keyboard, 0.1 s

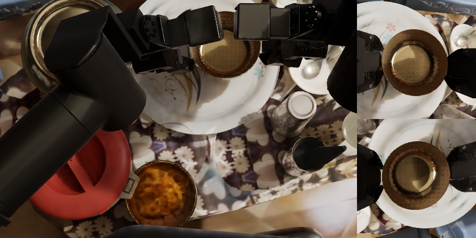R 155 864 324, -25 95 20, 1 -20 98, 0. L 11 871 315, 38 89 24, 18 18 -97, 0. Camera 951, 0 98 22, 100 0 0

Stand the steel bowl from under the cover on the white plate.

R> d1 f7 w4 L> d1 f8 w4
